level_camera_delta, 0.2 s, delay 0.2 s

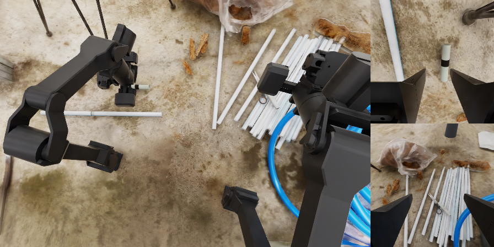R 263 410 186, 22 63 74, 96 0 -28, 86. L -198 644 246, 1 100 0, 2 0 100, 40. Camera 707, -1 99 17, 100 1 0

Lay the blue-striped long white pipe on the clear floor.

L417480433499500501507
